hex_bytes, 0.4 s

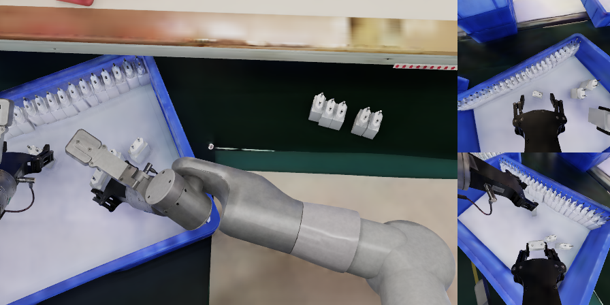R -222 981 269, -60 74 31, 47 1 88, 37. L -372 972 328, -4 74 67, 99 9 -5, 70. Camera 1102, 0 95 32, 100 0 0

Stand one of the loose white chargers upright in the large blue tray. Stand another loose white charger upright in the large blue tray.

6867CDA437EE7F87F5DAA800800800800800800001
